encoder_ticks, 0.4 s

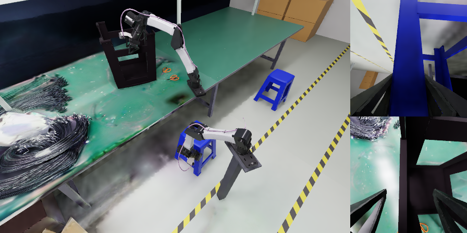R joints -36 119 136 -76 -17 -33, 423 -554 317, 58 -6 -81, 1 -100 8, 89. L joints -54 207 122 -17 38 -80, 87 15 -406, -60 -23 -77, 47 -88 -11, 52. Camera 520 689 895, -23 -65 -73, -94 34 -1
1640,3398,3595,1187,1854,1669,89,1436,4406,3437,1849,2484,1140,52

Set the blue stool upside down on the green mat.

1644,3370,3658,1135,1806,1693,89,1438,4377,3398,1857,2487,1151,12
